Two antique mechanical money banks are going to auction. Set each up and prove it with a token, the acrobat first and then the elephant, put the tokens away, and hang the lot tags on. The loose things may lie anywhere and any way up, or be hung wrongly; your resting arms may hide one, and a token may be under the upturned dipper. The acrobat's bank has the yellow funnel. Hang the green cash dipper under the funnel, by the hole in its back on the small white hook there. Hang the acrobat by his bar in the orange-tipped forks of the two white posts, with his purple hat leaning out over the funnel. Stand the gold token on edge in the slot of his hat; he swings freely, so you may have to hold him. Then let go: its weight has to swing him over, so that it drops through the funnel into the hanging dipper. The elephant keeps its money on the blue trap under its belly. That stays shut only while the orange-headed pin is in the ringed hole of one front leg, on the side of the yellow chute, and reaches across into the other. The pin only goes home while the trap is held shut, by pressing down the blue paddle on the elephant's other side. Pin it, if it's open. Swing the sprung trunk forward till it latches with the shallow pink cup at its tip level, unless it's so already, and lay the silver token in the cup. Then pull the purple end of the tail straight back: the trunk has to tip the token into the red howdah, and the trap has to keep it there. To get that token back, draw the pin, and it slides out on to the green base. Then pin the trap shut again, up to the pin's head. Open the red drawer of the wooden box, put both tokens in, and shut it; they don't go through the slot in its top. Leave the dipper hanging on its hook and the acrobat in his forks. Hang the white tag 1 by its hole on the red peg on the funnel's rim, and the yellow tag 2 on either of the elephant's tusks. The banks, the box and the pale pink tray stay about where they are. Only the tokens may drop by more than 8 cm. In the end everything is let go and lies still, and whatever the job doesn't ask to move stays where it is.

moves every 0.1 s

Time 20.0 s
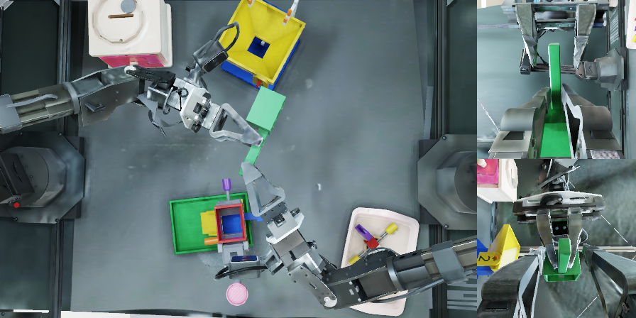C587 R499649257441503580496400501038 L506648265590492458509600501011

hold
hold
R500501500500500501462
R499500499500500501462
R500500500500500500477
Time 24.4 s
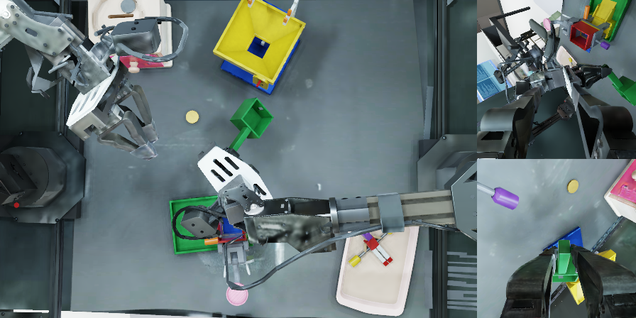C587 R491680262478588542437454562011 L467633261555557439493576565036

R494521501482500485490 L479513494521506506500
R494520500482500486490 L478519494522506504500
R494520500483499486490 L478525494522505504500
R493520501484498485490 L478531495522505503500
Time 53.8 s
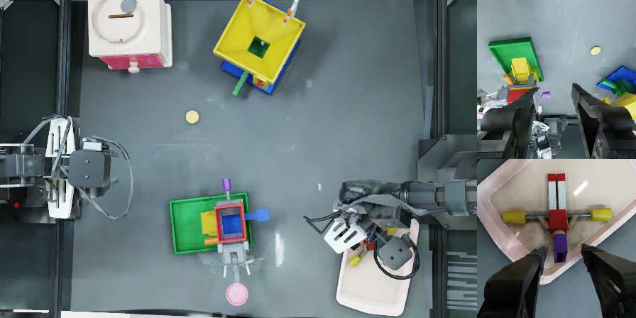C587 R562712222534585460424500435035 L443666256547588499501501600036

R506504499500500497465
R506504499500500497465
R506504498499500497479
R506504498499500497488
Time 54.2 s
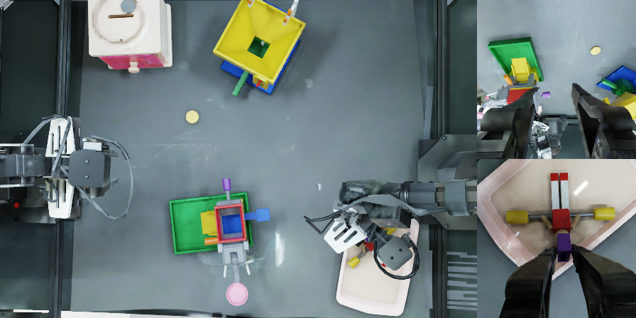C587 R562712222534585460424499434012 L443666256547588499501501600036

R506504498500500497488
R506504498500501496488
R506504498500500497490
R506504499500500497490
R506504498500500497490
R506504499500500497490
R506504499499500496490
R506504499500500497490
R506504498500500497490
R506504498500500497490
R506504499500500497490
R506504499500500497490
R506503499500500497490
R506504498500500497490
R506504498500500497490
R506504498500500497490
R506504499500500497490
R506504499500500497490
R506503499500500497490
R506504498500500497490
R506496498500500497490
R506489499500500497490
R506483499499501497490
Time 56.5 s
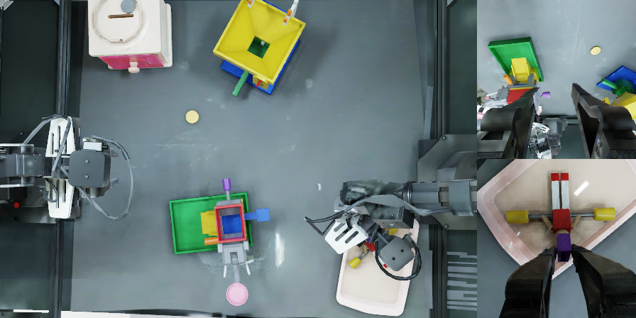C587 R563710222535585460425500434012 L443666256547588499501501600036

R505480498499500497490
R505488498500500497490
R504495499
R505500499
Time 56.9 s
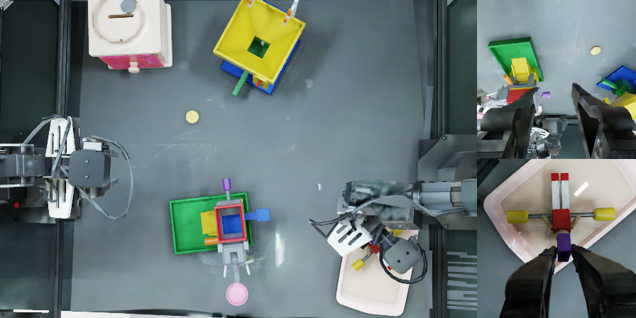C587 R563705222535585460425500434012 L443666256547588499501501600036

R505501498
R504502498
R504502498
R504502498499501497490
R504502498
R505502497
R504502498
R504503498
R504503498
R504502498
R496491510506501498490
R488479521512502499490
R482468531518502499490
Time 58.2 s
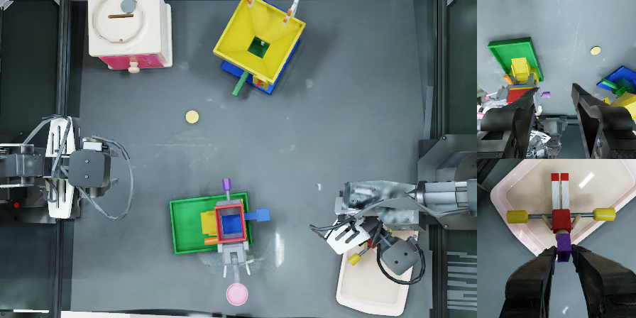C587 R560700227534588468424506436012 L443666256547588499501501600036

R478463537520502500490
R476461540521501500490
R475460541522501500490
R475460541522502500490
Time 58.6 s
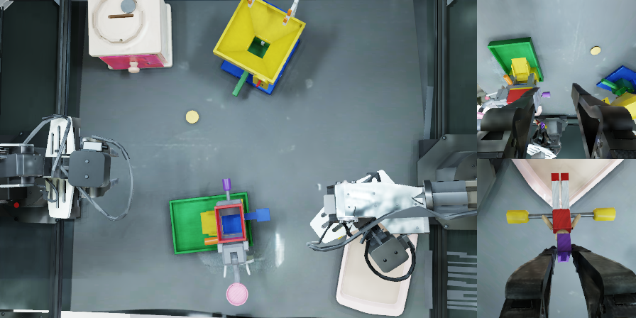C587 R550685241531595491422520441012 L443666256547588499501501600036

R475460540522502501490
R474465540522502500490
R473468540522502500490
R473472540522504500490
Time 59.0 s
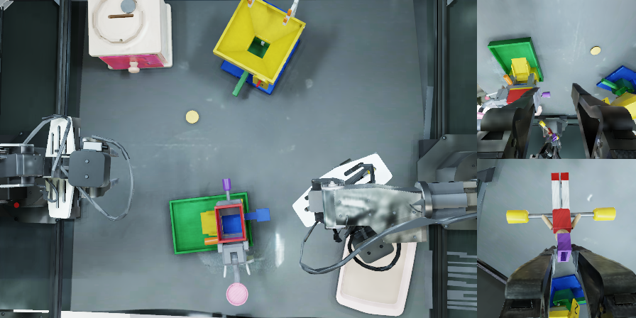C587 R540671255527595516420532450012 L443666256547588499501501600036

R474474539522506500490
R476478536521507501490
R477481534520507501490
R484489524514505500490
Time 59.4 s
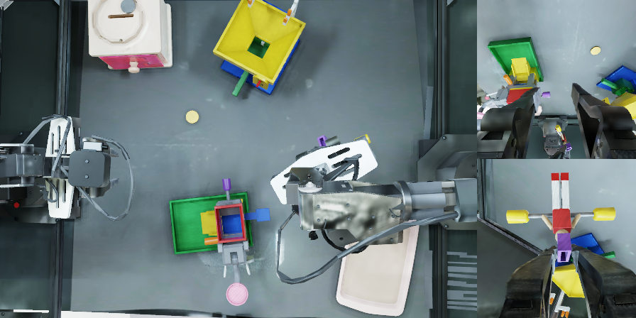C587 R532662266526590536415539465012 L443666256547588499501501600036

R484490524514506501490
R482490527516508502490
R479489531518510503490
R478490532519511504490
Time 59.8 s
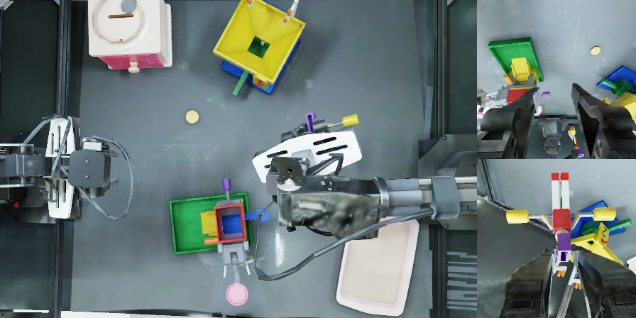C587 R526657276526583550410540481012 L443666256547588499501501600036

R479491531519511504490
R480492530519511504490
R481493529519511505490
R480494529519511506490
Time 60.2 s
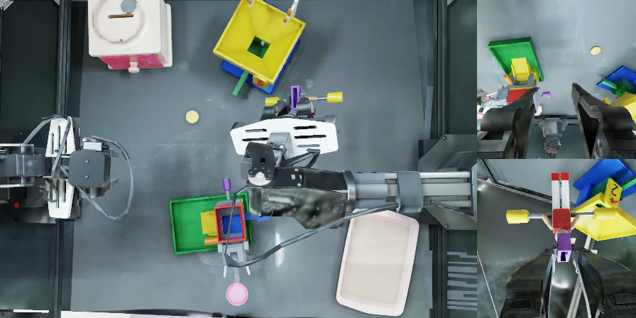C587 R519653286528572564406534502012 L443666256547588499501501600036

R480495529519511506490
R481497529518511505490
R480497529518511505490
R480497529518512505490
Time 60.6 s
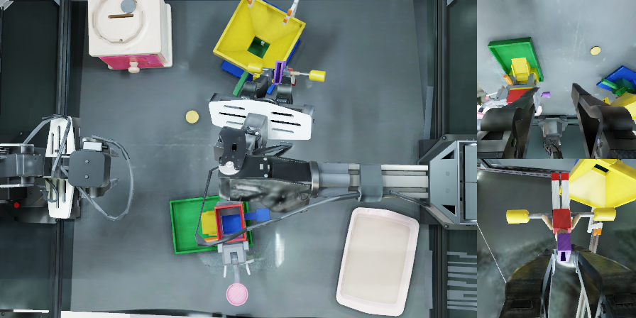C587 R512651295531560574405523522012 L443666256547588499501501600036

R481494529519512506490
R483490529519512506490
R484488529519512506490
R484487528518512506490
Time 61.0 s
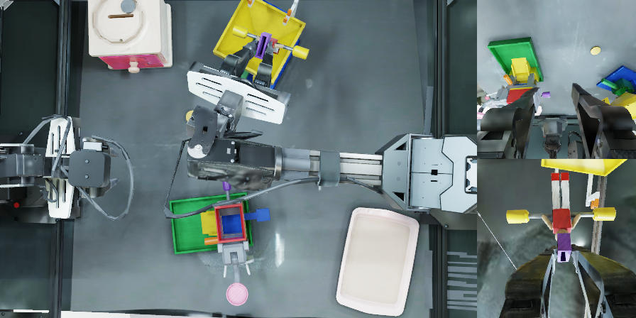C587 R506648305538546580408509538012 L443666256547588499501501600036

R493490532516510505490
R501492535513508504490
R503495525508505502490
R507498522504503501490
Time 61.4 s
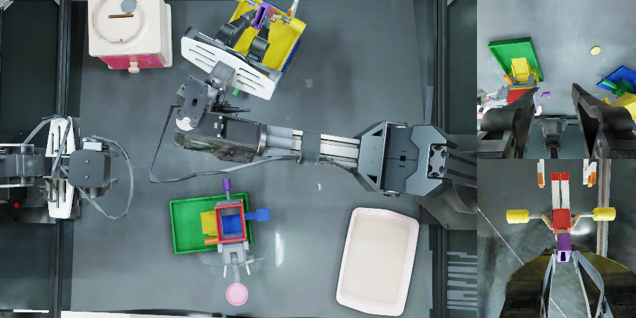C587 R506645315544537582412500547012 L443666256547588499501501600036

R509499518
R510498517
R510493514
R506497508
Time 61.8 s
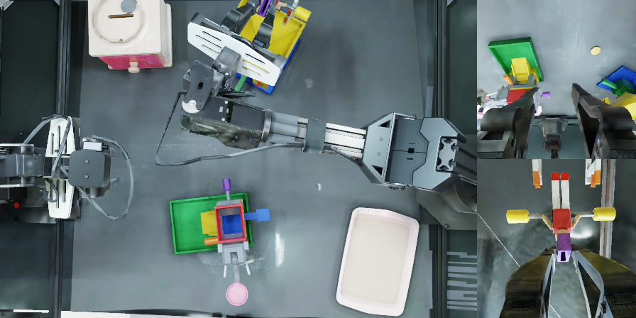C587 R508647320544537582412500548012 L443666256547588499501501600036

R502501502
R499504500
hold
R499502500
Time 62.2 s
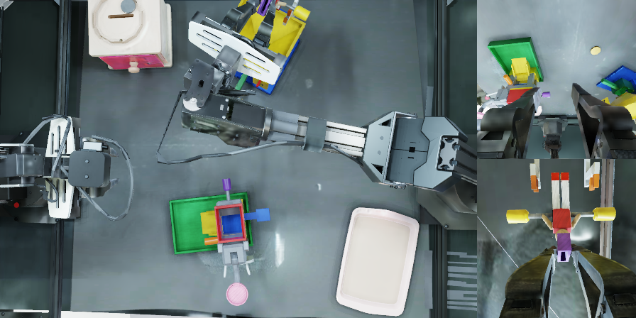C587 R508648321544537582412499548012 L443666256547588499501501600036

R498505500
R498507500
R497509500
R497508500
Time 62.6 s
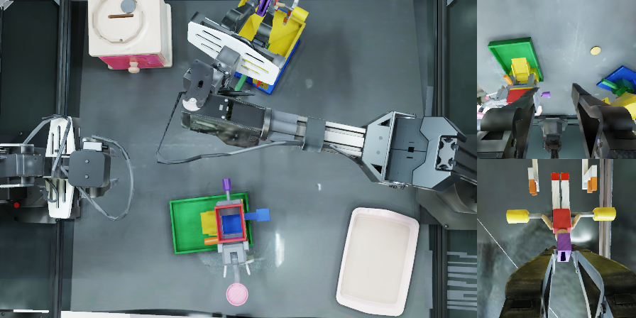C587 R507649321544537582412498548012 L443666256547588499501501600036

R498506500
R499504500
R499502500
R499502499
R500502499
R499502500
R499503500
R499502500
R499502500
R499502500
R500502499
R499502500
R500502499
R500502499
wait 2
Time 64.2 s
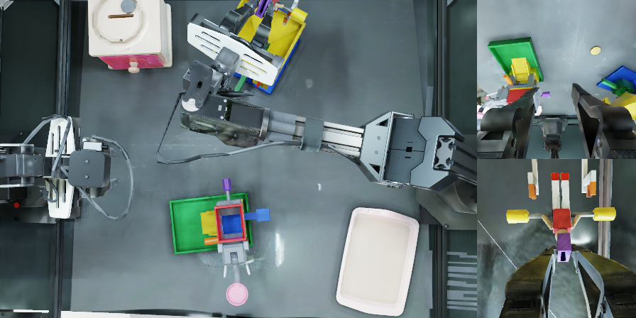C587 R507650321544537582412498548012 L443666256547588499501501600036

hold
hold
hold
hold
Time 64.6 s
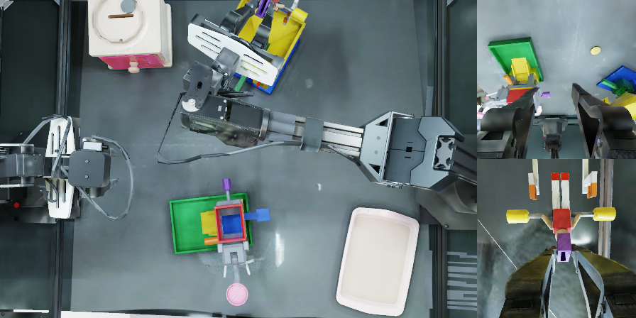C587 R507651321544537582412499548012 L443666256547588499501501600036

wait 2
R499503501
R499506501499500500490
R499507501
R500509501498500501490
R500510501497500501490
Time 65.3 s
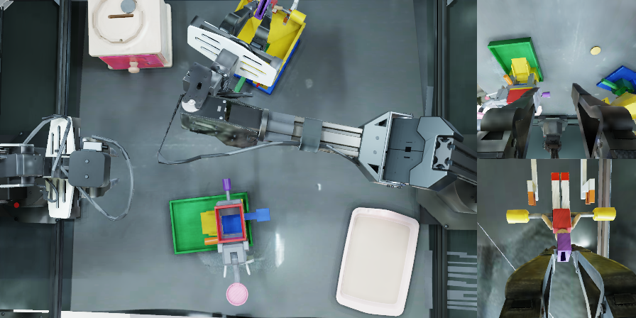C587 R506653321543538582412499547012 L443666256547588499501501600036

R500509501
R501504501
R501502501
hold
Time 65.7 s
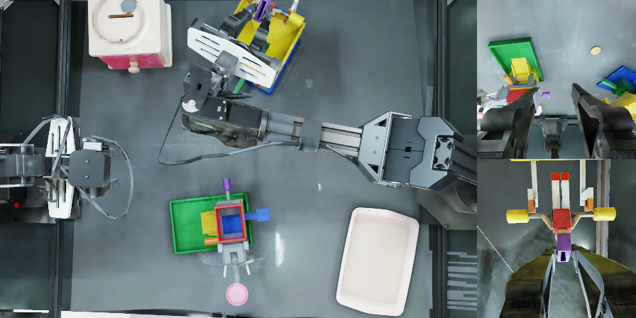C587 R506655321543539581412499547012 L443666256547588499501501600036

R501500501
R501500501
R501500501
hold
R501499502
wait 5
R500503501
R500506500
R500507500
R501509500
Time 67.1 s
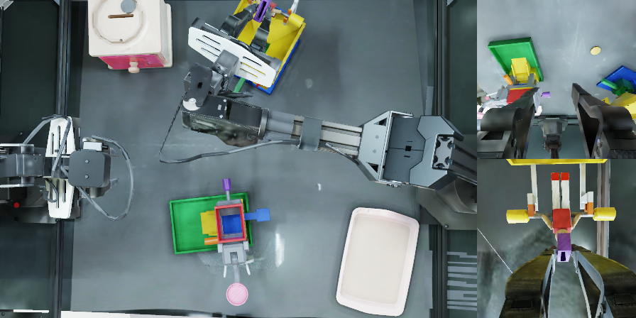C587 R506656321543539581412499547012 L443666256547588499501501600036

R501509500
R500510500
R500506499
R500504499
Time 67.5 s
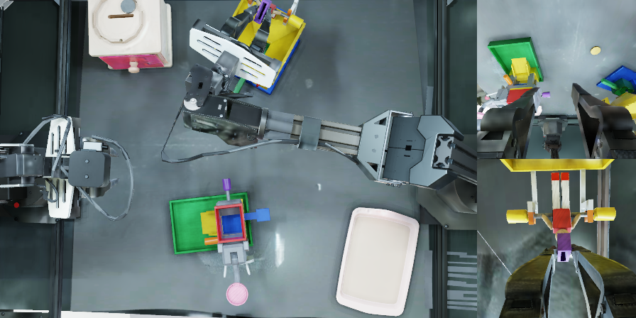C587 R506658322543539581412499548012 L443666256547588499501501600036

R500503499
R501502499
R501502499
R500502499
hold
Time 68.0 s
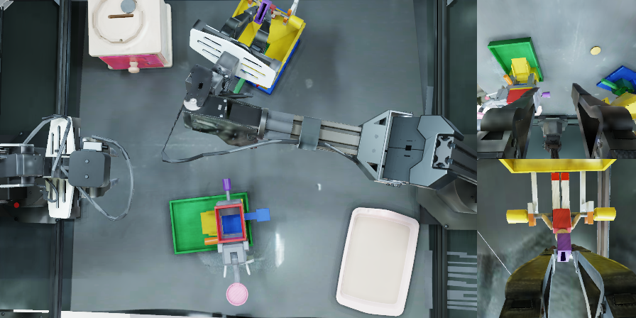C587 R506659322543539581412499548012 L443666256547588499501501600036

hold
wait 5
R500501499500500500518
R500501499500500500518
R500500499500500500515
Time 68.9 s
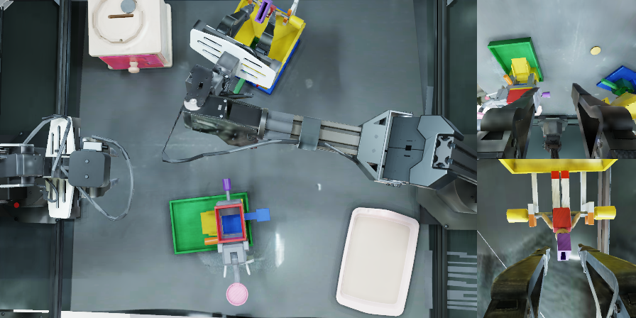C587 R507659322543539581412499548029 L443666256547588499501501600036

hold
hold
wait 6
R493494488
R487488475
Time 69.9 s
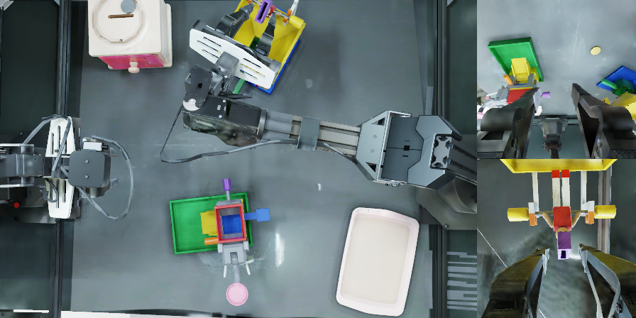C587 R506658320544539581413499549030 L443666256547588499501501600036

R486488475
R483496472497493500522
R481504473495488499522
R481513476492483498513
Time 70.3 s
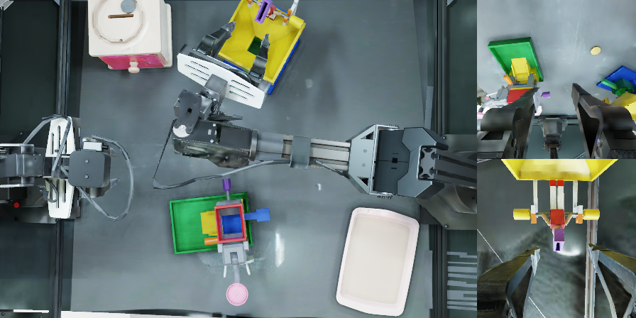C587 R500659312538541582409503541051 L443666256547588499501501600036

R483515478491480499500
R486515482490479499500
R486517485490479499500
R487518485490479500500
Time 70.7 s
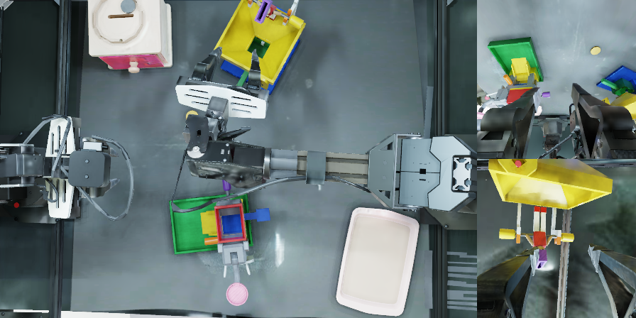C587 R496666307522549584402509520052 L443666256547588499501501600036

R487518484490479499500
R486519483490479499500
R485519483490479499500
R485520483490478499500
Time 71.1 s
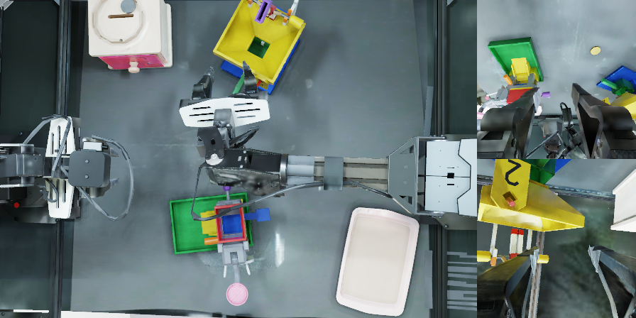C587 R490676302500560580401513491052 L443666256547588499501501600036

R486519482490478499500
R486519482490479499500
R485519482491479499500
R486520483490479499500
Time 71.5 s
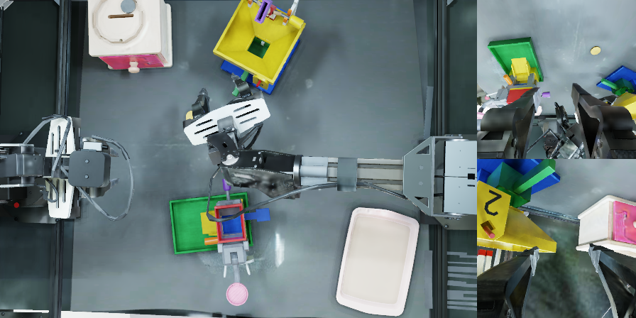C587 R485685297483569570408513464052 L443666256547588499501501600036

R486519484490480499500
R487519484490480499500
R487520487490481499500
R488520488490481499500
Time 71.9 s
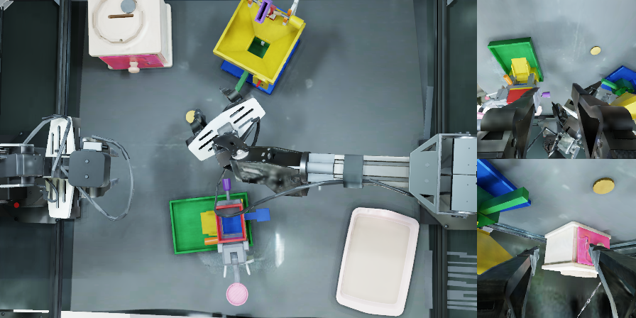C587 R480694291469577555421511440052 L443666256547588499501501600036

R487520488490481499500
R492511493493488500500
R493511494494490500500
R493512493494489499500
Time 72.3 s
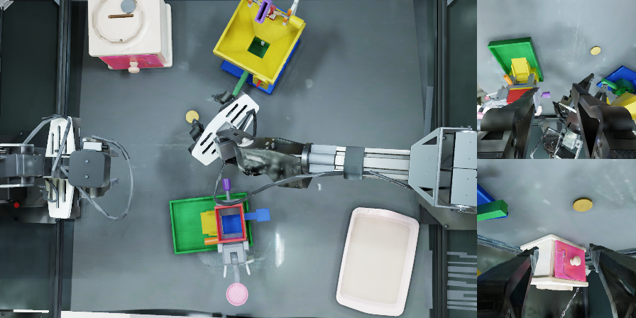C587 R477698287461582542433507426052 L443666256547588499501501600036

R493513493493489499500
R496512496495493499500
R497512498496495499500
R497513497496495499500
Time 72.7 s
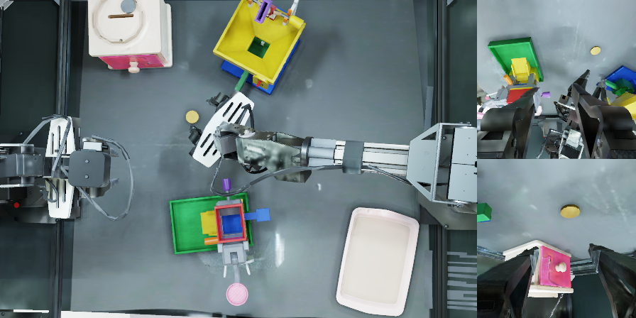C587 R475701285458584534441503419052 L443666256547588499501501600036

R497512496496495499500
R497512497496495499500
R497512497496495499500
R497511498497495499500
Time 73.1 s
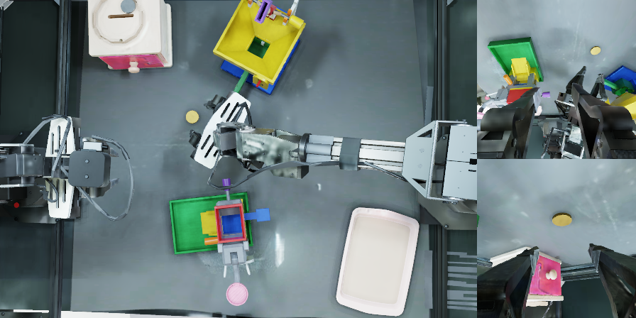C587 R474704283457586528448501415052 L443666256547588499501501600036

R497509500497497499500
R498506500
R498503501
R497501502
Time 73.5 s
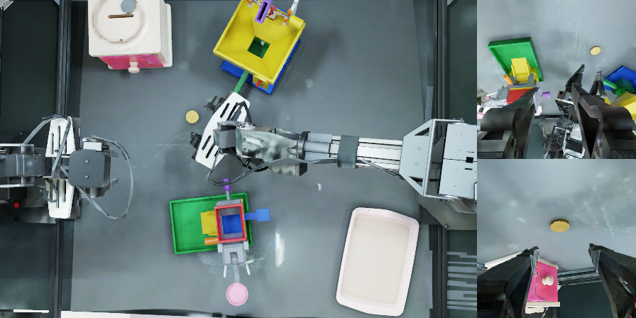C587 R474706283457587525450500413052 L443666256547588499501501600036

R497501502
R497500503
R497500503
R497500503
R497500503
R498500503
R497500503
R497500503
R498501502
R498500503
R497501502
R498501503
R492510506
R488517508
R489517508
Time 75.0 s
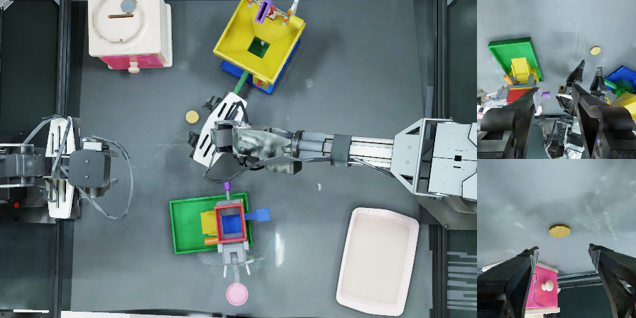C587 R472710284457587525450500414052 L443666256547588499501501600036

R489515508
R489513508
R490512507
R491509507
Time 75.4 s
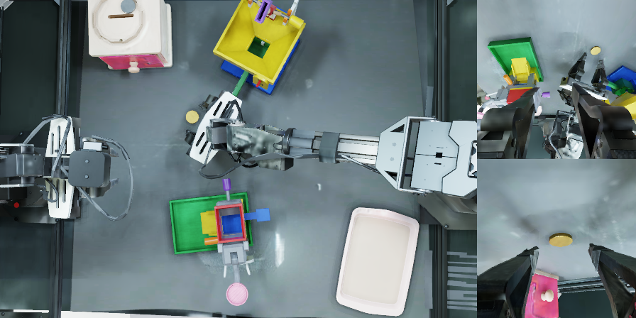C587 R469715285457587525450500414052 L443666256547588499501501600036

R493508505
R493506505
R494505504
R494504505
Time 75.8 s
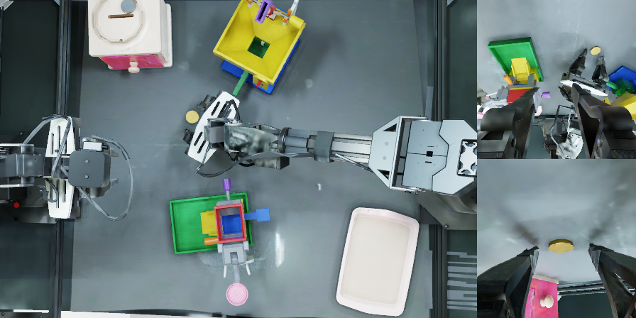C587 R468717286457587525450500414052 L443666256547588499501501600036

R493505506
R494505505
R496502505
R497501504
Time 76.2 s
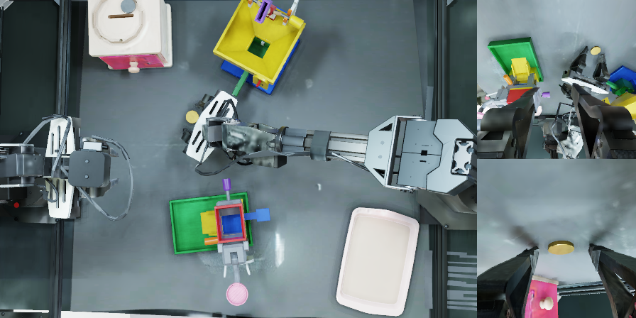C587 R467718286457587525450500414052 L443666256547588499501501600036

R498501503
R497501504
R498501503
R498501503
R498501503
R499501503
R499501503
R498501503
R498501503
R499501502
R499501503
R498501503
R498501503
R499501503
R499501503
R499501503
R498501503
R498501503
R499502503
R499501502
R499502502
R499501502
R499501502
hold
R500501503
R500501502
hold
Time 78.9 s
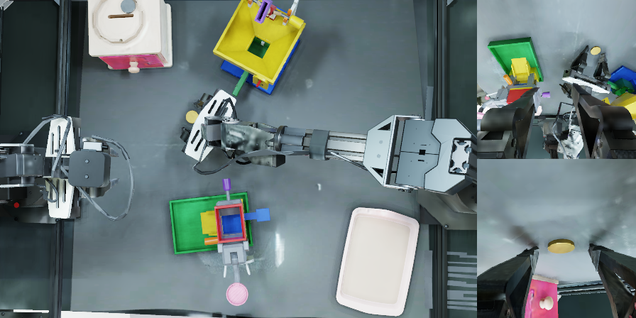C587 R466718287456586525450500413052 L443666256547588499501501600036

R501501502
hold
R501501502
hold
R501501502
R501501502500501500460
R500501501500500500460
R500501499500500500462
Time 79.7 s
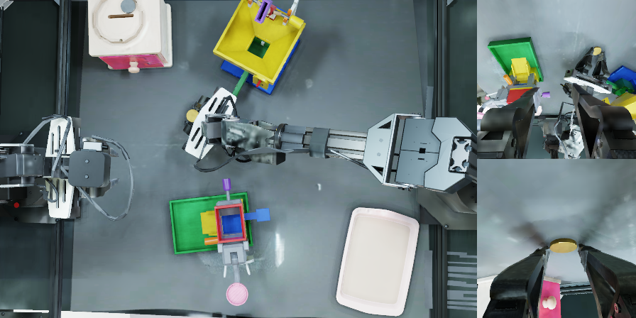C587 R467718288457586526449500414029 L443666256547588499501501600036

R500501496499500500472
R500500497500500500472
R500500496500500500472
R500501496
R499500496
R500502496
R500501496
R500501496
R500501496
R500501496
R500501496
R500501496
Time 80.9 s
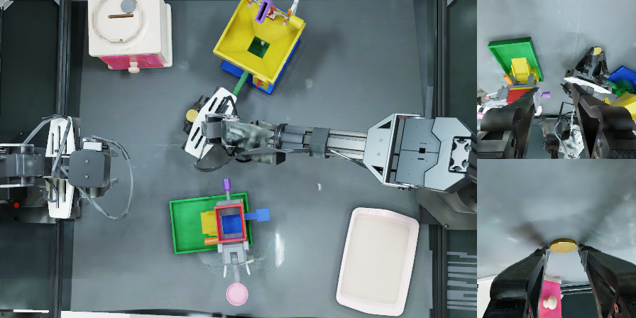C587 R466718288456586526449500414029 L443666256547588499501501600036

R500501496
R501502497
R500501497
R500501497
R500501497
R500501497
R500501497
R500501497
R500501497
R500501497
R500487497
R501473497
R503458500498505503490
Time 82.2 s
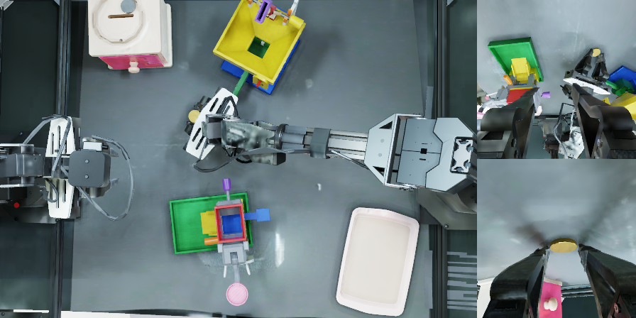C587 R468717288459588525448500415029 L443666256547588499501501600036

R502442504497511508490
R503436507497516511490
R507439508496518511490
R509447509495518511490
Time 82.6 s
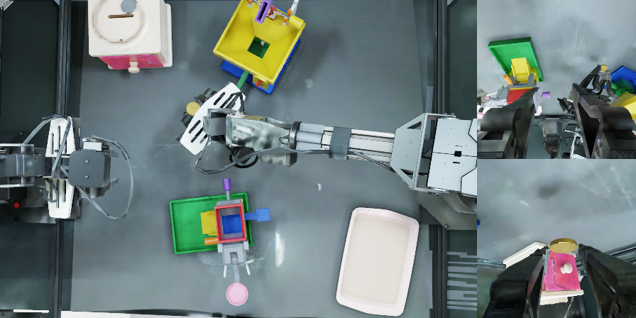C587 R470700290456585529433490427029 L443666256547588499501501600036

R509451509495518512490
R509457510494518513490
R509459511494517514490
R510462512494517515490
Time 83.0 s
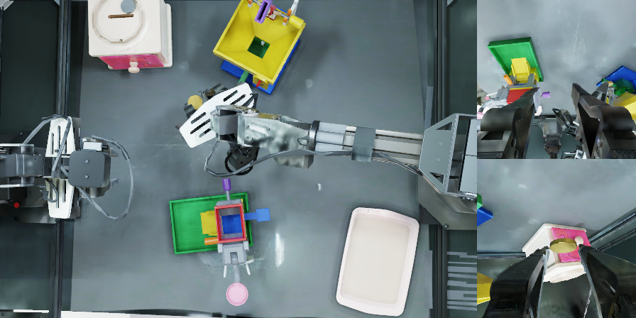C587 R473689291451581533421475444029 L443666256547588499501501600036

R510464513494517515490
R511465514493517515490
R511465515493517515490
R511467515493517515490
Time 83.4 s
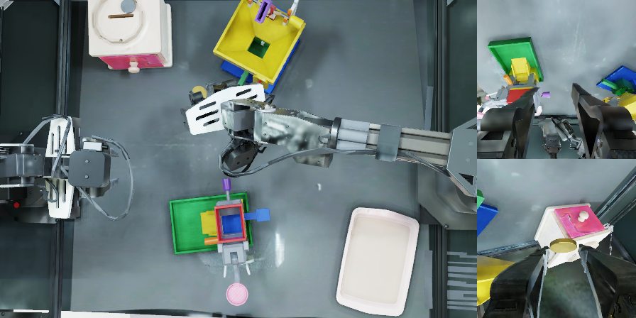C587 R477681294446576536417458465029 L443666256547588499501501600036

R512469515493517515490
R512469513492516516490
R512469513492516516490
R512470512492516516490
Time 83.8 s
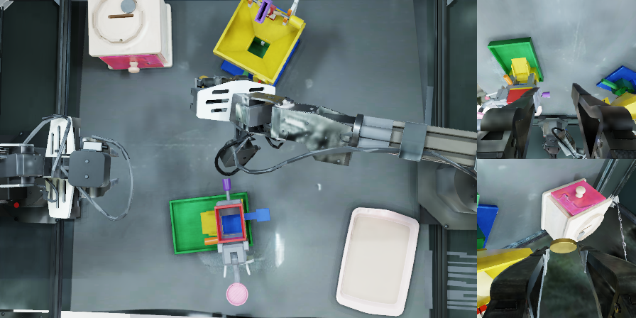C587 R480674296442571540420441487029 L443666256547588499501501600036

R512472512492516516490
R512472512492515516490
R513472512492515516490
R513473513492516515490
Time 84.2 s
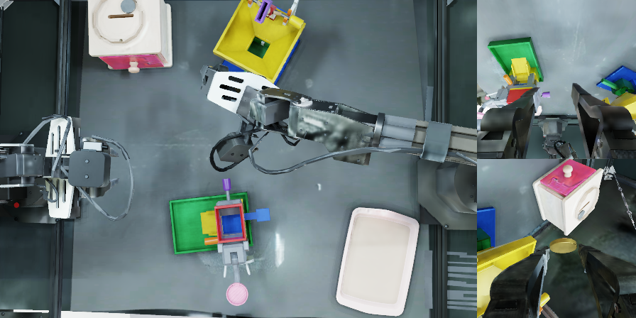C587 R484667299438565544431428508029 L443666256547588499501501600036

R512473513492516515490
R512475513492517514490
R513475513492517515490
R513475514492517515490
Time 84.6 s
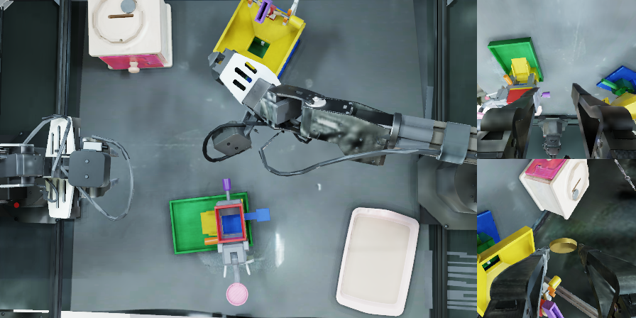C587 R487662301437561549445421527029 L443666256547588499501501600036

R513475513492516515490
R514476514492516515490
R514476513493516515490
R514476513493516516490
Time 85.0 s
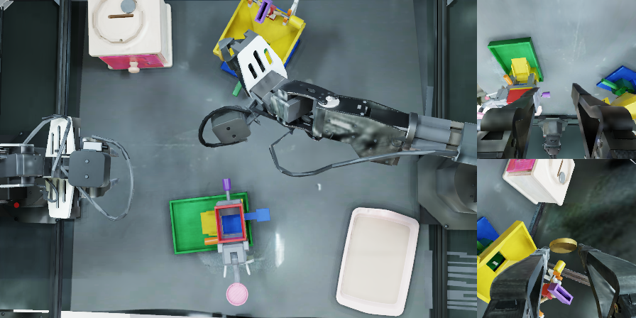C587 R491655304438555556469417547029 L443666256547588499501501600036

R514477513493515516490
R513479513492515516490
R514480513492515516490
R514482513492515516490
